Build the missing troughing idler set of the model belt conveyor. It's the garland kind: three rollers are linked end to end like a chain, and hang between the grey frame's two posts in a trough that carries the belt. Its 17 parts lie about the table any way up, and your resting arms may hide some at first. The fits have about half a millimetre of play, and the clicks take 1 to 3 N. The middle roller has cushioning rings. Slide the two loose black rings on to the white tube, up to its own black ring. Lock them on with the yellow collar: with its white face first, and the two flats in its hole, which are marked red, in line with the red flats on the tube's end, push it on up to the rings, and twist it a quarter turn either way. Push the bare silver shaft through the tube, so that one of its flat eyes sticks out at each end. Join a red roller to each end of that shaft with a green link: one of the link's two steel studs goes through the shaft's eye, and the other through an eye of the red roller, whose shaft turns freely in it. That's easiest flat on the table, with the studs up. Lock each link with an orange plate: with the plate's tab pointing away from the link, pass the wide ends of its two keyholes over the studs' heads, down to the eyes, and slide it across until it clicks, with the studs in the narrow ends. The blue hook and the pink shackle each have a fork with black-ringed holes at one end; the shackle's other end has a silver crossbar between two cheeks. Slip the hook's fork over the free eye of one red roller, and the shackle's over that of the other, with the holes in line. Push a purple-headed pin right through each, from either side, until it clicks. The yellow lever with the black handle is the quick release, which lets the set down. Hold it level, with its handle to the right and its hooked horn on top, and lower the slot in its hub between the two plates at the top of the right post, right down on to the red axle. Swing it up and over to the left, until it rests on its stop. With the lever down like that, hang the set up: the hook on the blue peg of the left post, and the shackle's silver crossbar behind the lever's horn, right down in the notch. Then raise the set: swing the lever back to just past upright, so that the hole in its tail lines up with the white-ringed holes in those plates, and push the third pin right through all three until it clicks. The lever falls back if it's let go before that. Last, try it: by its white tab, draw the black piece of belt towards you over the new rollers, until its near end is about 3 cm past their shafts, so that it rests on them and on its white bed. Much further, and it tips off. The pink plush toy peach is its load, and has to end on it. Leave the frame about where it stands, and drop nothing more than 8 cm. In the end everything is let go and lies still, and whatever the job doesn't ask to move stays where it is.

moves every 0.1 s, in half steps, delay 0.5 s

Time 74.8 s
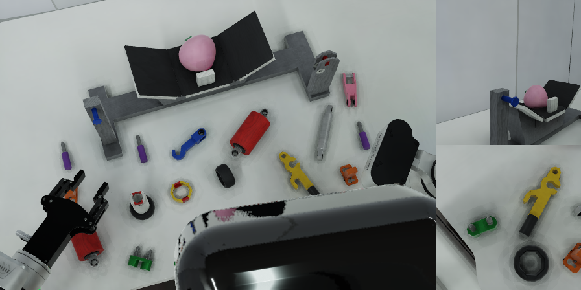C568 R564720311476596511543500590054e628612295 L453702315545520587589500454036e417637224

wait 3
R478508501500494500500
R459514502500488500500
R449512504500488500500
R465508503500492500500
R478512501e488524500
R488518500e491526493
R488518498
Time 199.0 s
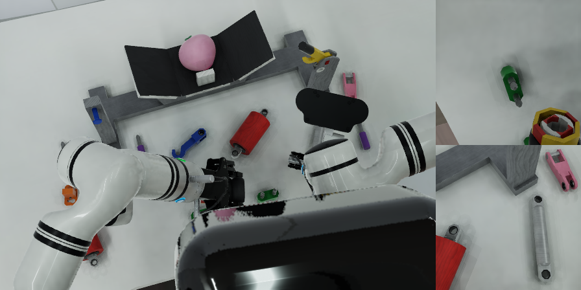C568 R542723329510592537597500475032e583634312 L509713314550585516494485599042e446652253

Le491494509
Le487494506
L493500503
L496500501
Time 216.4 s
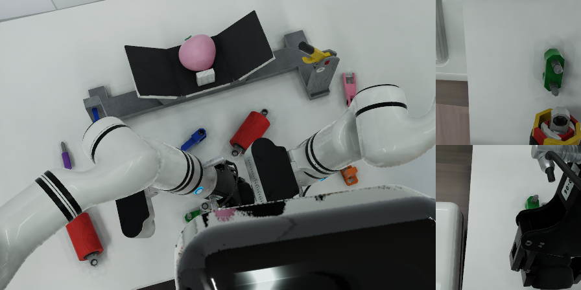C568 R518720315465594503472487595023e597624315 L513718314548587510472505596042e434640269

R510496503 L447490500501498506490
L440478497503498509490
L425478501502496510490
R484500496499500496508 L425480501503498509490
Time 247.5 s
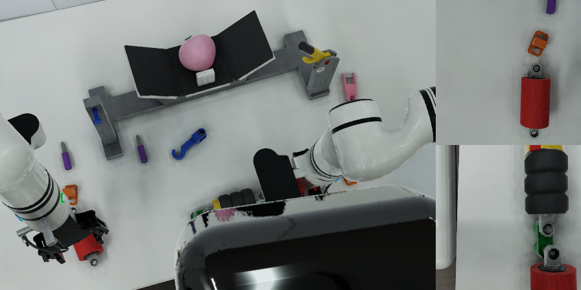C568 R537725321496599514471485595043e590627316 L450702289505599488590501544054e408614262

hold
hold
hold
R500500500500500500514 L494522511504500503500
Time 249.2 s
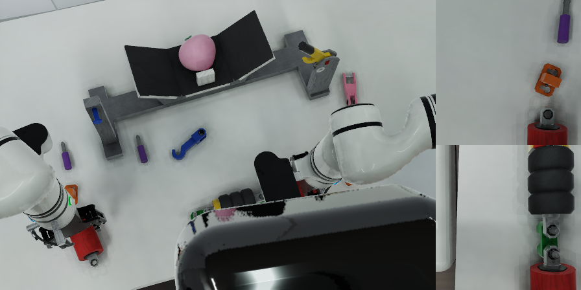C568 R537727320495599514472485595054e591629314 L445722298499600499590501544054e412625260

L504512501
L504510499
L504508499
L504510501
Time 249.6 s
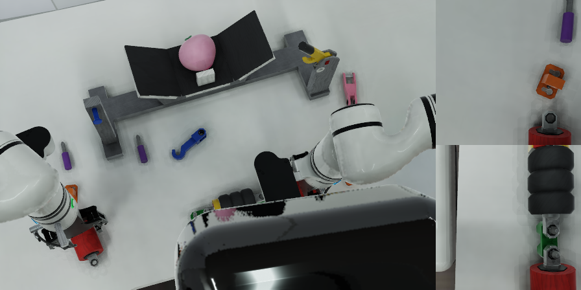C568 R537727320495599514472485595054e591629314 L445725298499600499590501544054e413627259

L504506501500502500460
L504502499500502500460
L504500499500500500460
L504500501500500498460
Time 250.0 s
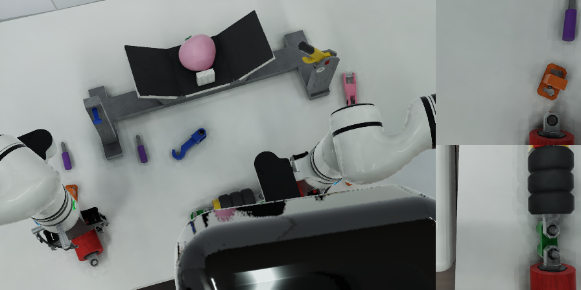C568 R537727320495599514472485595054e591629314 L445727298499600499590501545054e414628259

L504500501500500498460
L504500499
L504500499
L504500501
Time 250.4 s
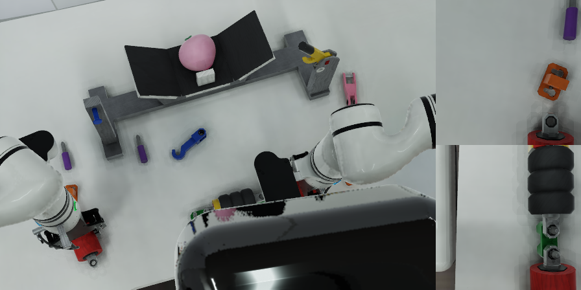C568 R537727320495599514472485595054e591629314 L445728298499600499590501544042e414628259

L504500501
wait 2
L504500499
hold
R503468496500502500500 L508474501500508500490
R503438490 L514448502500516500490
R515448496502518502500 L517458507500526500490
R526468500503532505500 L519478505500534500490
R532486501505536505479 L526486504500538500490
R530496500505536507479 L526490504500538502490
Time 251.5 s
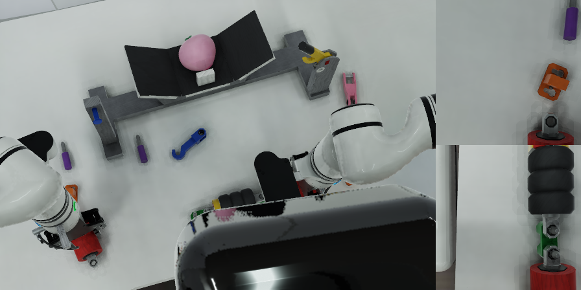C568 R537725320495599514472486595054e592628315 L446726298500600499591501542042e414627260

R529500498503536509487 L528490504500538500490e514506516
R530500500503536509500 L532490505500538498490e514508514
R530500500503536509500 L528494504500536500490
R529500498503536509500 L528494504500538500490
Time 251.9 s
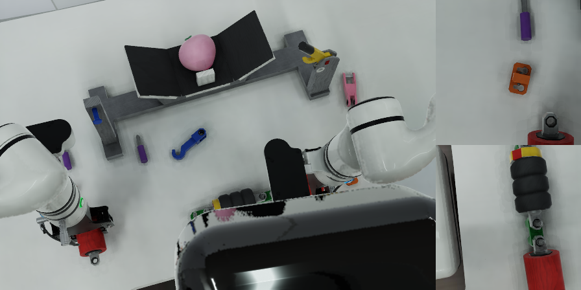C568 R540717319494598517491482598047e596627314 L450720299500600499598500520042e414625263

R529502498503536509500 L530492504500538500490
R529504498503536509500 L532494505500538500490
R529504498502536510500e531504468 L532494505500538500490
R529504498500536510500e531502466 L530496504500536500490
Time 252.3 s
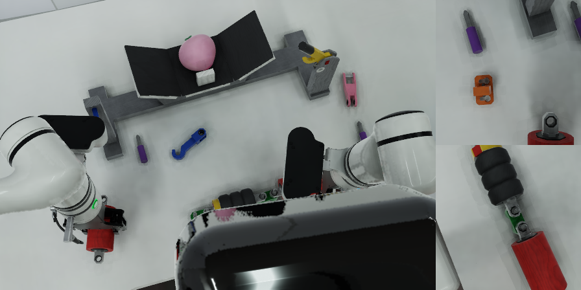C568 R545717319492597521519481596034e604630308 L455718300499600499600501492042e416624267

R528504500500536510500 L530496504500536500490e520506517
R527506498502536512500 L530498504500538500490e520508515
R529508496502536512500 L530498504500538500490
R529508496502536512500 L528498504500538500490
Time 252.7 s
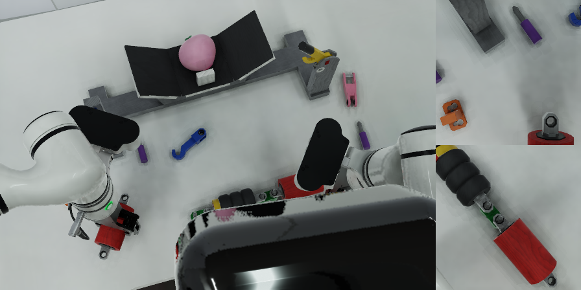C568 R550717318491596525545481587034e610632300 L461717301499600499593501464042e419624272

R527508498500536512500e527498457 L530500504500538500490
R527508496500536512500e524494459 L530500504500536500490
R528508500502534512500 L532500505498536498490
R529510498502534514500 L530502504498538500490
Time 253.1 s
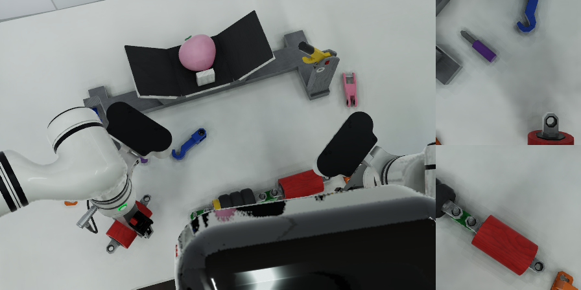C568 R556718318490595529568485572034e616633291 L467717302499600499579501439042e423624276

R529510498500534514500 L530502504500538500490e524508514
R529512496500534514500 L532502503500538498490e525510510
R519508497501520508500 L518502503500520500490
R509504495500506502500 L512506502500514500490
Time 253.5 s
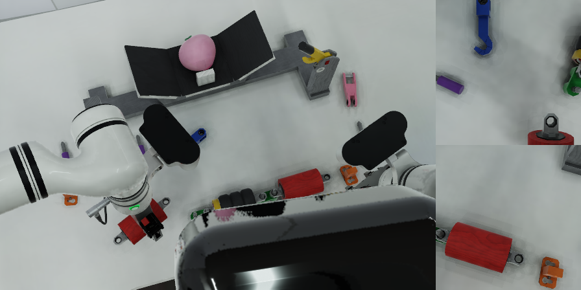C568 R561719318488594533585492552034e622634281 L472717303499600499559500419042e427623280

L514510502500518500490
L516510500500516500490
Re494510487 L514508502500512500490
Re492512483 L506508501500506500490
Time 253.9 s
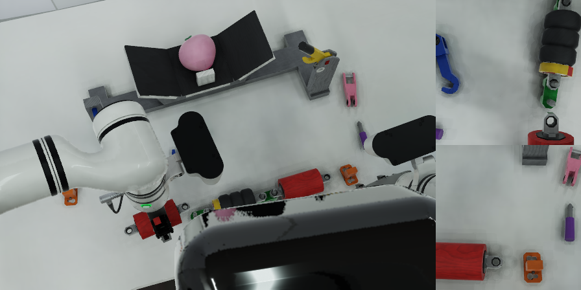C568 R566721318487592536594500533034e625633272 L478718304499600499539500408042e431624283

R499504494 L502508500
R499502496 L500510500
L500512500
L502508500
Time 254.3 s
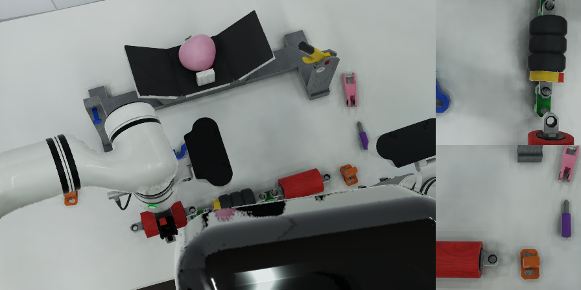C568 R566721319487592537594500533034e625633270 L480720304499600499528499404042e433624284

hold
Re495508495
Re495508495
hold
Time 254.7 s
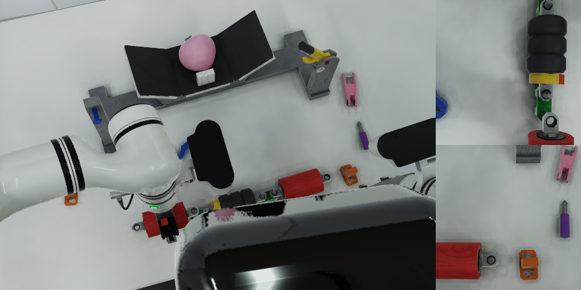C568 R566721318487592537595500532034e625634268 L480722304499600499527499404042e434625284

hold
hold
L500502500502502500490
L500506500504502499490
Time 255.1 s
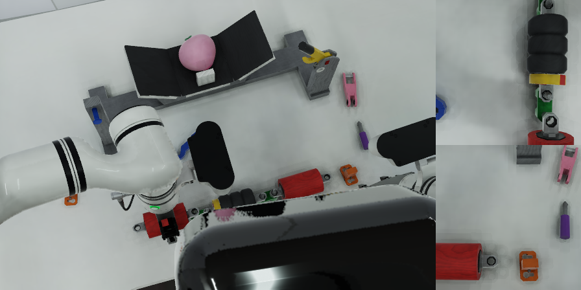C568 R566721318487592537595500532034e624634267 L480722304499600499528499404042e434626284

L500508498
L498508500
L498510502
L500512500
L500508498
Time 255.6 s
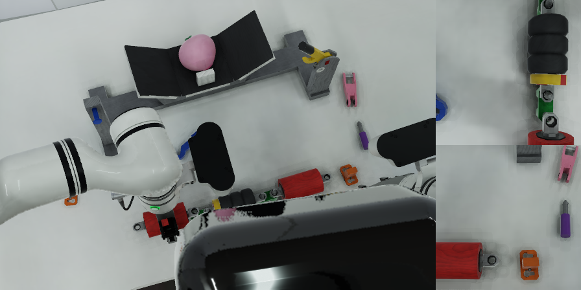C568 R566721318487592536595501532034e624634267 L480723304499600501526501404042e434626283

L500508498
L500510500
L500510500
L500508498
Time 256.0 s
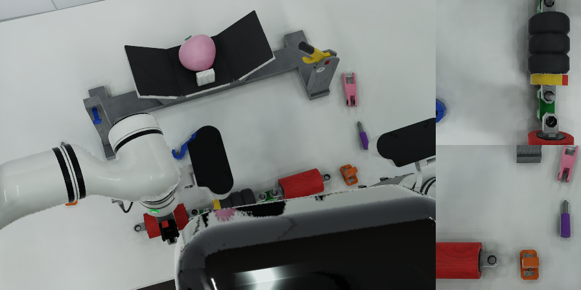C568 R566721318487592536595501532034e624634267 L480725304500600501526501404042e434627282

L500508498
L500506500
hold
hold
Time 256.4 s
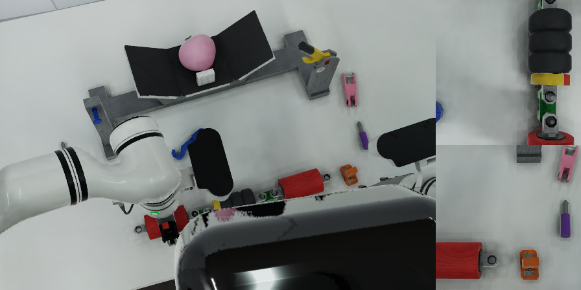C568 R566721318487592536595501532034e624634267 L480726304500600501526501404042e434628282

hold
R483506518 L500500498500500500514
R471510532 L500500498500500500514
R464506537 L500500500500500500512
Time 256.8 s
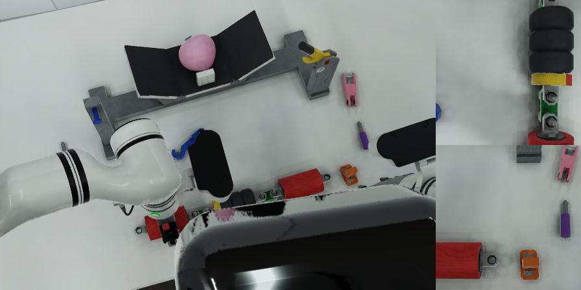C568 R566721318487592536595501532034e624635268 L480727304500600501526501404042e435628282

R474504522
R483510516
R490516515
R490514513
R490510511
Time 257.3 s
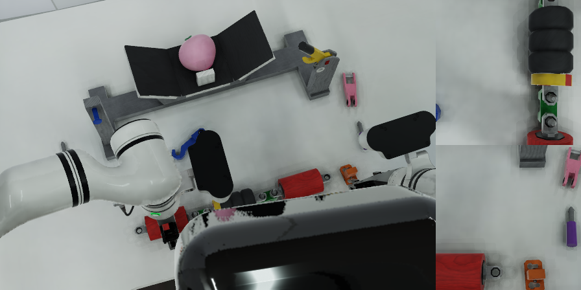C568 R562723322487592536595500532034e621638271 L480727304500600501526501404054e435628282

R493510509
R493508507
R493506507
R493508507
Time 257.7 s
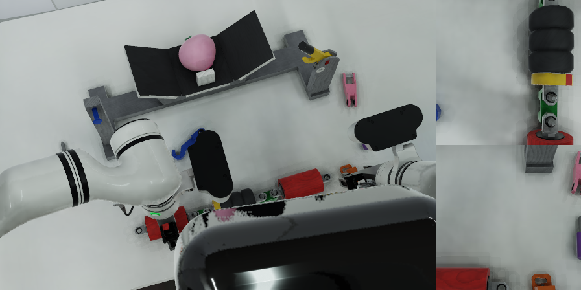C568 R560726325488592536595500532034e618640274 L480727304500600501526501404054e435628282

R495510507
R495506505e496500514
R495500503500500500467e498498512
R499498504500500498467
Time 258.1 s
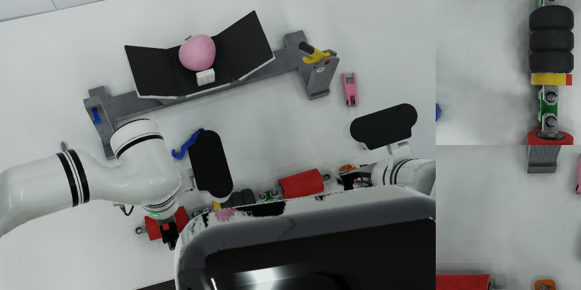C568 R559728326487592536595500532034e617641275 L480727304500600501526501404054e435628282

R500498502500500498481
R498498502500500500484
R498498502500500502484
R498500502502500502484
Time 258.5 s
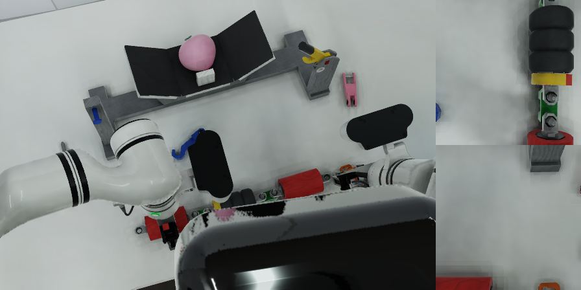C568 R559729327487592536595501532020e616641276 L480727304500600501526501404054e435628282

R499500504
hold
hold
hold
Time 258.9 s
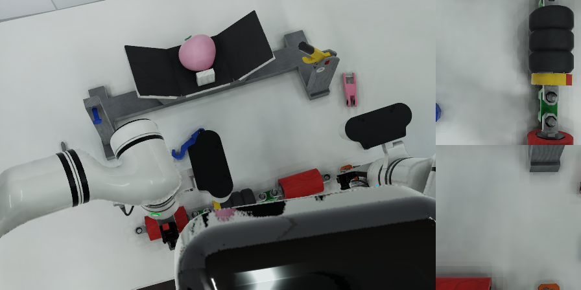C568 R559729327488593535595500532018e616641277 L480727304500600501526501404054e435628282

R498466500498494498490 L502468500
R496432499498488498490 L504436501500500498500
R493430505499478496490 L527442512504500484500
R498446500495470493490 L546462517508498475500
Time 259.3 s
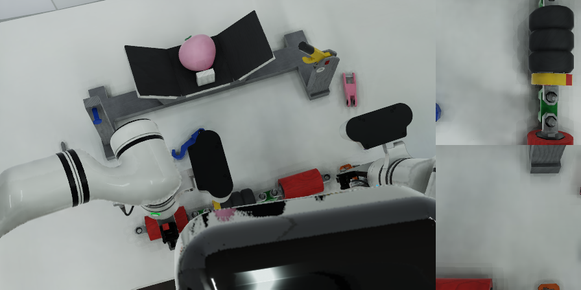C568 R559729327487592536595501532018e617640278 L480727304500600501526501404054e434627282

R496462501497478495490 L539478512505498481500
R495478503499478496490 L545490513505500479500
R490486499497468495490 L562494517507500469500e487532466
R492490501498478498490 L545496513506498477500e491530468
R486496498498478498490 L543504510505498479500
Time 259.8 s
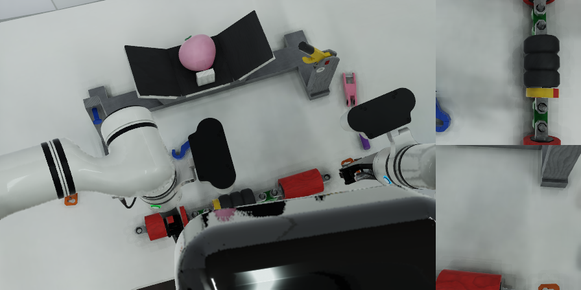C568 R557716326484594531589500546018e620635284 L487717306510599504527501404054e431625281

R475500492497470495490e490476543 L562506515506500471500
R478496499498478498490e491480535 L549506511504498476500
R470496500500474500490 L539522508503498480500
R459500492498466500490 L545538511505500479500
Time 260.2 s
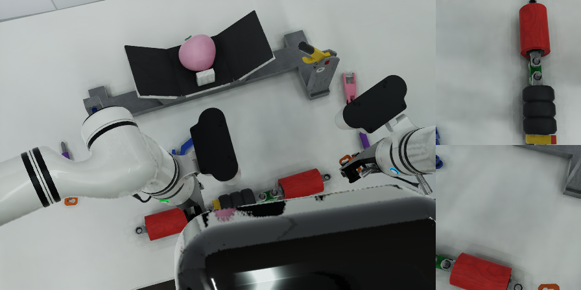C568 R555713326482595527580499560017e621628291 L496715308527596508527500404054e428629277

R447498488496464499490 L530550502502498486500
R443496487498464500490 L512550498499498494500e524532477
R443496487498462502490 L505534497
R445498488498462502490 L507516497
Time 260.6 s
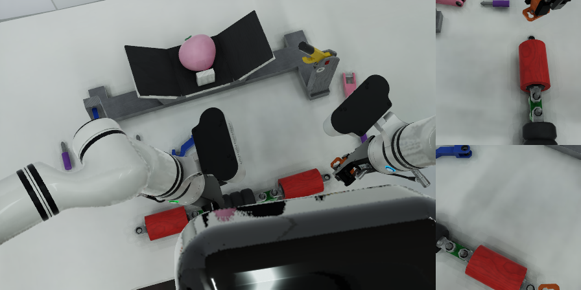C568 R551713324479595521567498574017e618625298 L506717312543590512526501403054e429634272

R445496490499462504490 L504504499
R444496485499462504490
R447498486499464504490
R449498486499462506490
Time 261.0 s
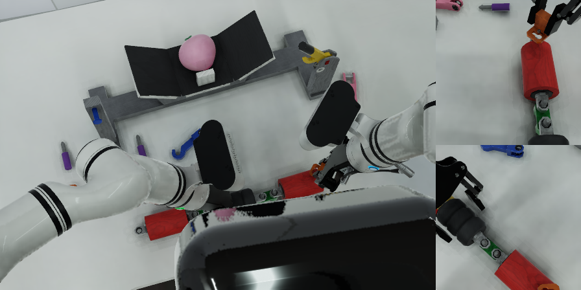C568 R540713321475596512544500590018e613624305 L509727312548587513526500403054e431639268

R471498494499480504490
R480496497499480504490
R481498493499468504490
R480502497501466506490
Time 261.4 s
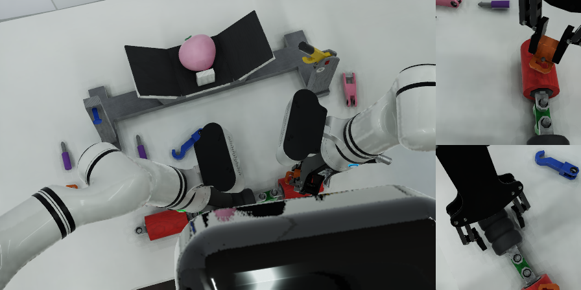C568 R530713319471595504517501599018e606622311 L510728312548587513526500403054e432640267

R484506498501464508490
R488512496499472506490
R490514499499482504490
R490514497499486504490
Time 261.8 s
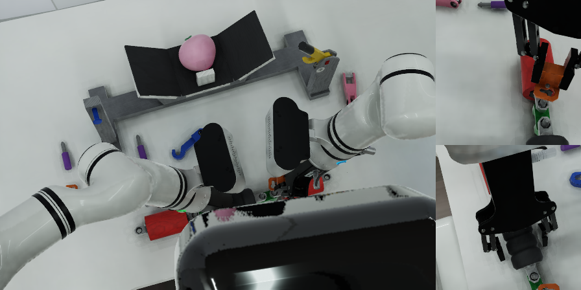C568 R525713317467594497496502600018e603621314 L510728312548587513526500403054e432640267

R492510497499490504490
R496504497500494502490
R498506498
R498510498
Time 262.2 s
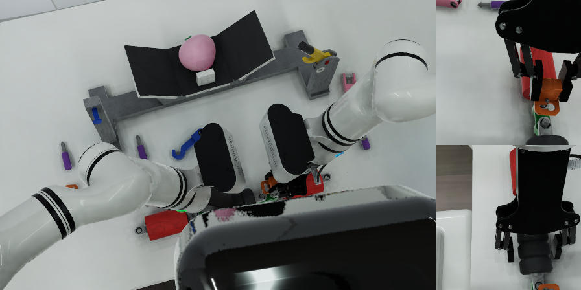C568 R523716317465593490474500597018e601620316 L510728312548587513526500403054e432640267

R498510498
R500512500
R500508500
hold
